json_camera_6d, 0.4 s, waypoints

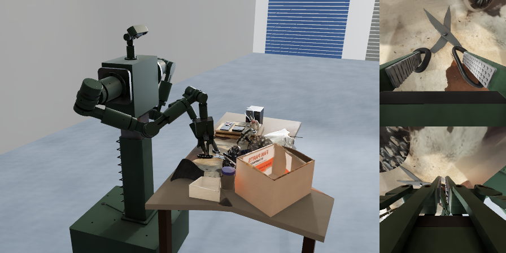R 90 138 1935, 8 81 58, -99 13 -5, 9. L 134 159 2044, 46 89 -4, -60 27 -75, 84. Camera 859, 0 -94 -34
{"right": {"position": [0.090, 0.138, 1.935], "rotation": [0.120, 0.568, -0.814, -0.990, 0.134, -0.052], "gripper": 0.009}, "left": {"position": [0.134, 0.159, 2.044], "rotation": [0.657, -0.374, -0.655, -0.597, 0.273, -0.754], "gripper": 0.084}}

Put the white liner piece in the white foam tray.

{"right": {"position": [0.139, 0.074, 1.929], "rotation": [0.253, 0.441, -0.861, -0.930, 0.356, -0.091], "gripper": 0.000}, "left": {"position": [0.134, 0.159, 2.043], "rotation": [0.656, -0.372, -0.656, -0.598, 0.274, -0.753], "gripper": 0.085}}
